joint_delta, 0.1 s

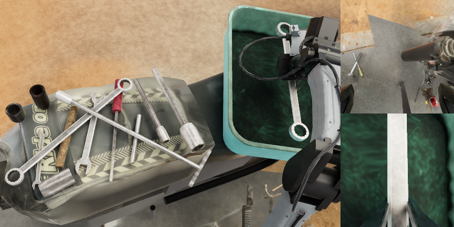R joints -28 118 116 -55 4 -15, 456 -563 68, 44 -32 -84, -30 -93 20, 20. L joints 13 78 98 -83 5 12, 281 358 169, 46 1 -89, -1 -100 -1, 98. Camera 60 -7 752, 42 -24 -88, -26 -96 13

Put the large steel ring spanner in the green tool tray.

R499487443543521503480
